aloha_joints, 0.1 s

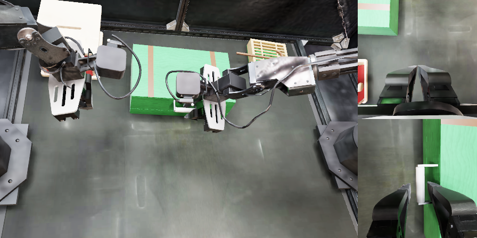R joints -9 16 14 -11 34 -4, 101 11 74, 17 40 -90, 98 -1 17, 24. L joints 22 -35 48 -7 57 26, 67 237 153, 0 -38 -93, -100 0 0, 0. Camera -260 191 700, 46 -21 -86, -10 -98 19
[0.387, -0.603, 0.843, -0.129, 0.987, 0.456, 0.00, -0.158, 0.273, 0.253, -0.183, 0.600, -0.069, 0.45]

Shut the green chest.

[0.387, -0.603, 0.843, -0.129, 0.987, 0.456, 0.00, -0.149, 0.163, 0.268, -0.169, 0.657, -0.078, 0.45]
